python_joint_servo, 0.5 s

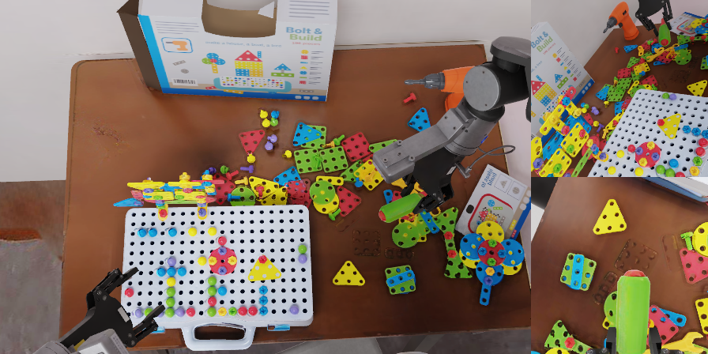R joints 101 68 -126 -96 33 12 67, 326 -270 111, -20 34 -92, 98 8 -19, 27. L joints 36 49 -22 -127 -12 2 -58, 319 173 203, 41 -75 -52, -89 -21 -40, 57. Camera 120 67 1089, 31 -12 -94, -36 -93 0
right.servo_j([1.766, 1.193, -2.199, -1.683, 0.574, 0.209, 1.175])
right.gripper.move(0.027)
left.servo_j([0.624, 0.848, -0.389, -2.215, -0.203, 0.030, -1.010])
left.gripper.move(0.057)

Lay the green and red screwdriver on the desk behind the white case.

right.servo_j([1.773, 1.182, -2.178, -1.755, 0.655, 0.362, 1.124])
right.gripper.move(0.015)
left.servo_j([0.528, 0.905, -0.278, -2.199, -0.181, -0.003, -1.007])
left.gripper.move(0.056)
